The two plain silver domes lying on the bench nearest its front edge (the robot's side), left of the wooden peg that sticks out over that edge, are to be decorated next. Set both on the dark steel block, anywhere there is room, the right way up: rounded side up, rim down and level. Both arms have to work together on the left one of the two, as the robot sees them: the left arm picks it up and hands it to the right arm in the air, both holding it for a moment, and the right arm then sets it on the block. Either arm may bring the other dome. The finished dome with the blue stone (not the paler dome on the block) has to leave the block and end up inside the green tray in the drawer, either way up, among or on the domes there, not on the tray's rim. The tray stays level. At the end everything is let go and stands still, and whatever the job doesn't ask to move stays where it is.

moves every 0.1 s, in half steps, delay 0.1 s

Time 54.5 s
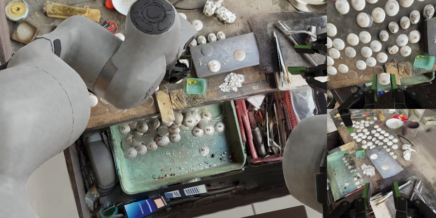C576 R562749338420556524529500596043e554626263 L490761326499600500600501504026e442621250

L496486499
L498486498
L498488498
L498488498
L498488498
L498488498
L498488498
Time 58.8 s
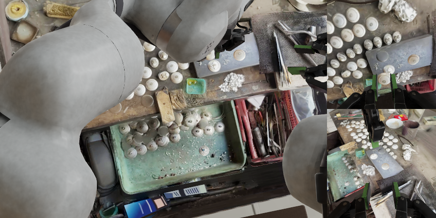C576 R562749338420556524529500596043e554626264 L521761345504600499600496504026e453636266

L516546537502496511490
L513542534504496511490
L509542531504496511490
L510540529504496511490
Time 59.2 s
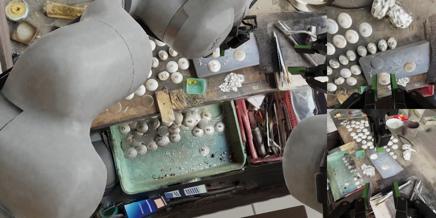C576 R562749338420556524529500596043e554626264 L524764347505600498600495504026e455640269

L508540527504496511490
L504540526504496511490
L503540523504496511490
L501540523504498511490
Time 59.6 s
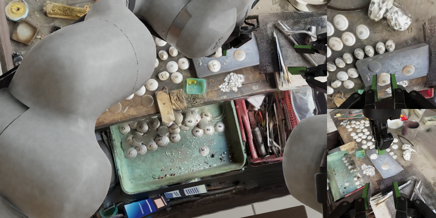C576 R562749338420556524529500596043e554626264 L526766348505600498600495504026e456641270

L501536523504498511490
L501532523504498511490
L499530522504496509490
L499528522504496509490
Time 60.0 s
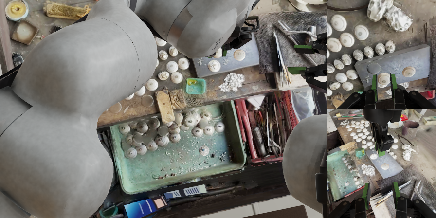C576 R562749338420556524529500596043e554626264 L526767348504600498600496504026e456642271

L499528520504496509490
L499528520504498509490
L499528520504498509490
L499528520504498509490
L499528520504498509490
L499528520504498509490
L502524517504496509490
L503518513503498507490
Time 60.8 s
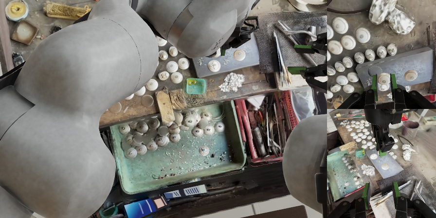C576 R562749338420555524529500596043e554626264 L525769349502600499600498504026e457644271

L503508507
L499498506
L497494503
L495494503
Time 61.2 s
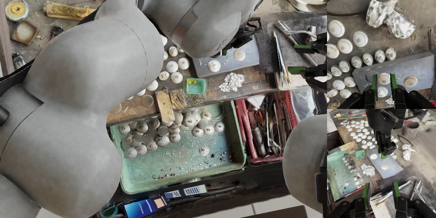C576 R562749338420555524529500596043e554626264 L526771350501600500600499505026e458646272

L496496501
L496496501
L496496501
L496496501
L496496499
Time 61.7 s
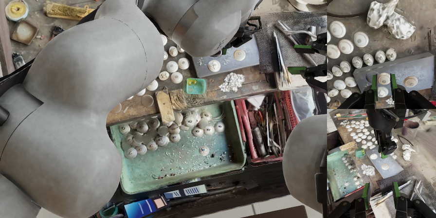C576 R562749338420555524529500596043e554626264 L526771351501600500600499505026e458646272

L496498499
L498498500
L498498500500498502515
L498498500500498502515
L498498500500500502515
L498498502500500502510
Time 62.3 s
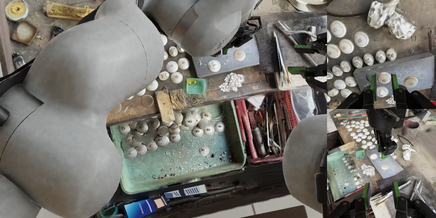C576 R562749338420555524529500596043e554626264 L526771351501600500600500505036e458646272

hold
hold
hold
hold
hold
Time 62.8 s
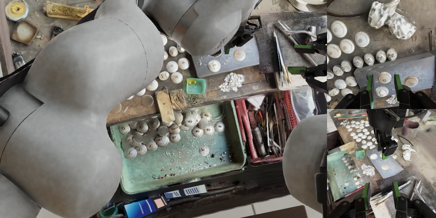C576 R562749338420555524529500596043e554626264 L526771351500600499600500505041e458646272

hold
hold
L498476500
L498452500
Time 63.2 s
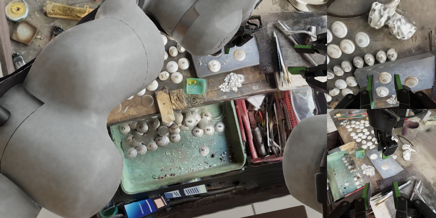C576 R562749338420555524529500596043e554626264 L526770351500600499600500505041e458646272

L483422492
L470398481
L450382466
L431380453
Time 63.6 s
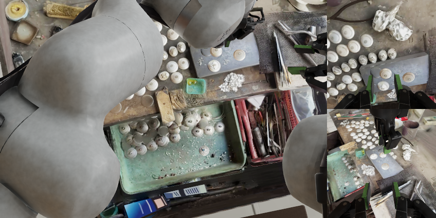C576 R562749338420556524529500596043e554626264 L524762353498600501600502506041e457643270

L440414449497500495500
L456450449495502493500
L476480453494504492500
L489498459494504492500
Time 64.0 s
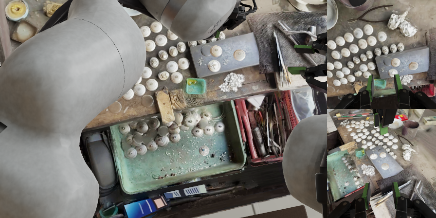C576 R562749338420556524529500596043e554626264 L517749352496600503600503507041e453634264

L496502464494504492500
L496498470494502490500
L498494473496502491500
L499494475496502491500
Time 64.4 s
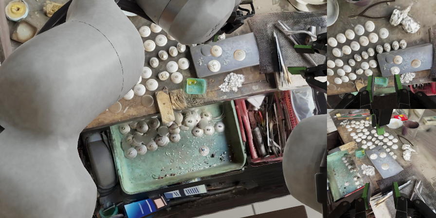C576 R562749338420556524529500596043e554626264 L517750350496600502600504506041e453633263

L498494475496502491500
L498494475496502491500
L498494475496502491500
L498494475496502491500
L498494475496502491500
L495494476495502493500
L494494480497502495500
L495496487
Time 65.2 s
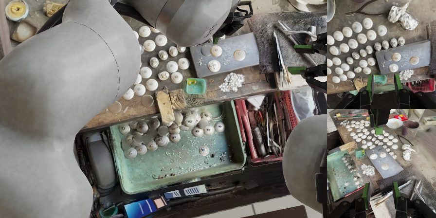C576 R562749338420556524529500596043e554626264 L517750348499600500600501506041e452633262

L498500491
L500502492
L501502494
L501502494
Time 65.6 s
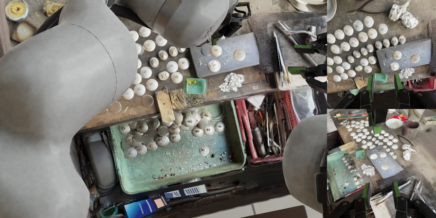C576 R562749338420556524529500596043e554626264 L516749347500600500600500506041e451632262

L501502494
L501502496
L501502496
L501502496
L501502496
L501502496
L501502496
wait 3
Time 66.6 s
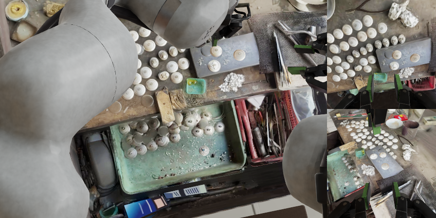C576 R562749338420556524529500596043e554626264 L516749347500600500600500506041e451632262

hold
hold
hold
hold
